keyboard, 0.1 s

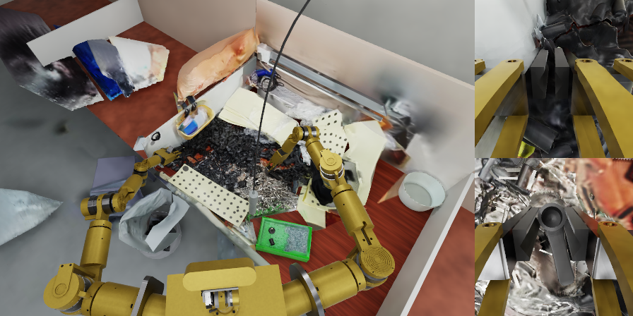R 157 1308 783, -25 97 8, 79 15 60, 26. L -364 1324 947, 29 63 72, 84 18 -51, 6. Camera 1346, -1 83 55, 100 2 0

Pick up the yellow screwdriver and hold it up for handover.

R> r8 s3 x26 L> r2 s1 x6
